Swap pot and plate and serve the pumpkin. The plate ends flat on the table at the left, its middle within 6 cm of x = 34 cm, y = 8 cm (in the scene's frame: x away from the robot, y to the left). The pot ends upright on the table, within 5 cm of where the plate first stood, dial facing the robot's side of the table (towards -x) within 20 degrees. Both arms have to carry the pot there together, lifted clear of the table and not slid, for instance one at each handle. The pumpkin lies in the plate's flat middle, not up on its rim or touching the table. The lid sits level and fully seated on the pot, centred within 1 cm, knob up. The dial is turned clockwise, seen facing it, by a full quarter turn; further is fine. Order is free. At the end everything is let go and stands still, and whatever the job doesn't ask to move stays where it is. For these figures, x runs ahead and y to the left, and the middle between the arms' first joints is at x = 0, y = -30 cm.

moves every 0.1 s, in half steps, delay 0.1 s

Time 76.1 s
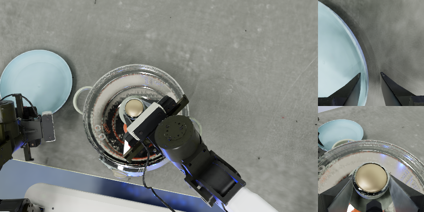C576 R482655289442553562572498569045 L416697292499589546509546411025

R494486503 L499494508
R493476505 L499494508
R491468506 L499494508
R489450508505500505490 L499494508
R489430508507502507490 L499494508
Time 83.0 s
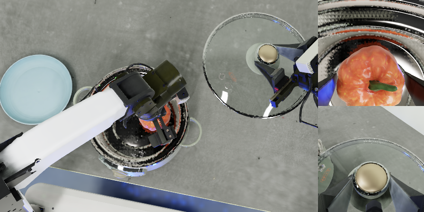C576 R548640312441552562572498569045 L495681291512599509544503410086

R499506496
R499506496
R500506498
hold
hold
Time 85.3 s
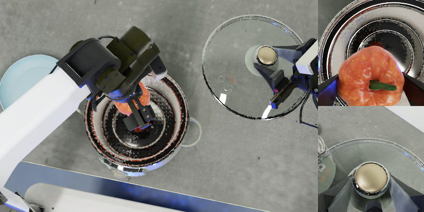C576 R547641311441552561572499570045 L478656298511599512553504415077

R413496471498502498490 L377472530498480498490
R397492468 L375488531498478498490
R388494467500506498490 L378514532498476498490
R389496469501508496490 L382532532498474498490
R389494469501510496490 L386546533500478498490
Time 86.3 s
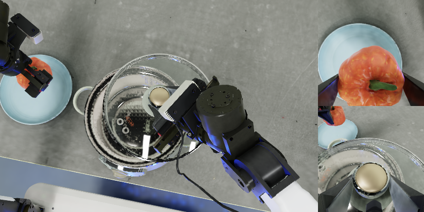C576 R490644289440559554567501574045 L420671313506599512580503441077

R445510500508514501490 L462572517
R480524514509514503490 L488560510
R505514526510516500490 L503532506
R506498523510514500490 L505512503
R504482520511510502490 L504500501
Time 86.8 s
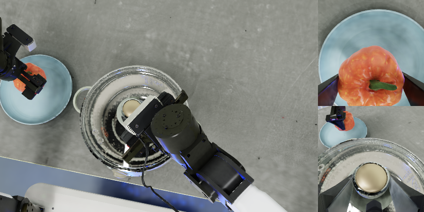C576 R482650287442560555569501572045 L414683315506599514581503442077

R503480518511510502490 L504500499
R505484515508510501490 L504500499
R505484517508510501490
R504484513506508501490
R504486509504504501490
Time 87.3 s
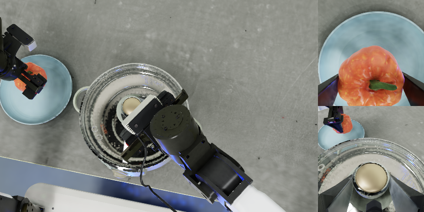C576 R482649288444559558571499570045 L415683315507599514581503442077

R501490506
R498492502
R500496502
hold
hold
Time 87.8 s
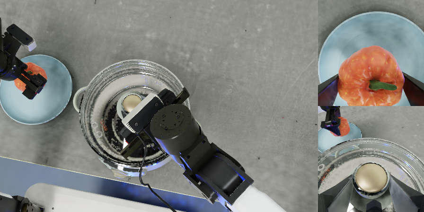C576 R482648289444557559572499570045 L415683315507599514581503442077

hold
R502514500 L501510486
R504528497 L503520469
R504534497 L502530477
R503534495 L501538496
R502524498 L499534504
R500522498 L501526504
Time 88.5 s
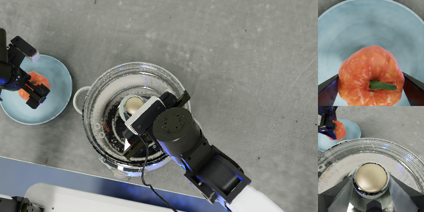C576 R483652289444557560572499569045 L415690311507599513581502442077

R500522500 L501512504
R498522500 L500506502
R498522498
R500522498
R500518498
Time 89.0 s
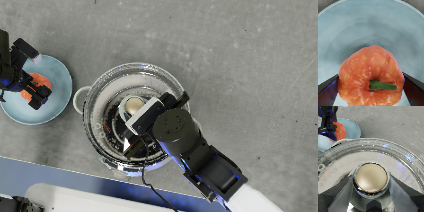C576 R483654289443556560572499569045 L415691311507599514581503442077

R500516498
R501516496
R501516496
R502516498
R502516498
R501514496
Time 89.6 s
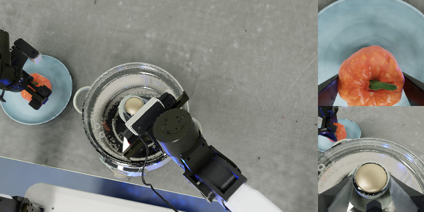C576 R482654290443556560572499570045 L415692311507599514581503442077

R501514496
R504514497
R504512497
R504512497
R504510497
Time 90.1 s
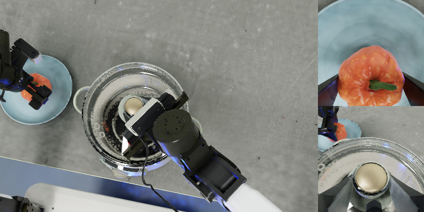C576 R482655289443556560571498570045 L415692311507599514581503442077

R502510498
R502508498
R504508497
R504508497
R504506499
R502506500
R502506500
R502506498
R502504498
R502504500
R502504498
R502504498
R502504500
R502504500
R502504498
R500498500
R496490503
R497480505
R495470505
R498456500
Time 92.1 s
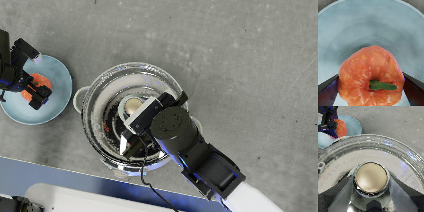C576 R482655289444560558571499570045 L415692311507599514581503442077

R500442500507500505490
R498444502511500506490
R493446505514498508490
R489450506514498510490
R489452508514498510490
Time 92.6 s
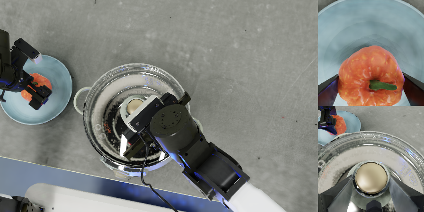C576 R484654288446563557573500569045 L415692311507599514581503442077

R489452508514498510490
R489452506516496509490
R489456508514498508490
R488464510512498508490
R491476508509498506490
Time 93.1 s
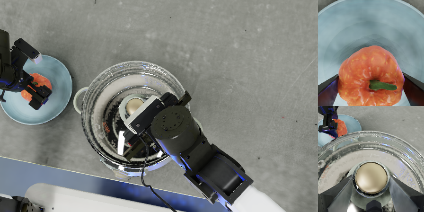C576 R483650288445559559572499569045 L415692311507599514581503442077

R495486505505498503490
R498494502
hold
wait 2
R500504500497500496490
R500506500495500495490
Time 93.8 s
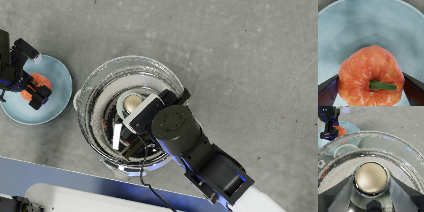C576 R483648289444558559572498570045 L415692311507599514581503442077

R502514500490500492490
R504520497488500488490
R504520497490500488490
R504520497490500490490
R504516497493500493490
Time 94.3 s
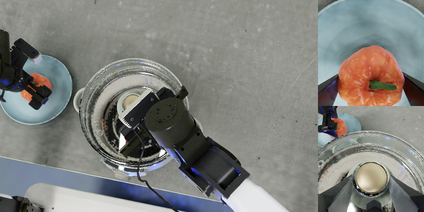C576 R483650289448565555571498570045 L415692311507599514581503442077

R504512497495500495490
R504508497
R502506498
R502504498
R502504498
R502504498
